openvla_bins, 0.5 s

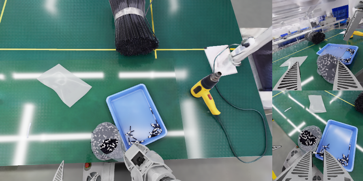R -21 228 589, -37 -1 93, 70 -66 27, 36. L -210 294 575, 25 -76 60, 89 43 17, 119. Camera 834, 5 -32 -95

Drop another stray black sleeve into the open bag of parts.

95 124 130 142 114 121 66 154 135 135 136 107 168 252
